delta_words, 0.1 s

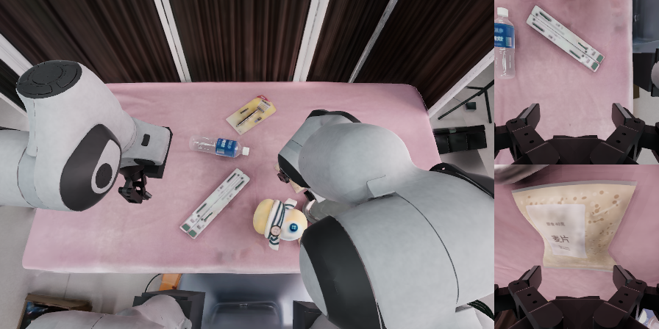R 148 828 368, -16 83 54, -84 18 -51, 85. L -226 559 217, 1 100 2, -10 2 -99, 85. Camera 873, -1 92 40, 100 1 0

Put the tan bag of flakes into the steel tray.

R near 2 tipaway 0
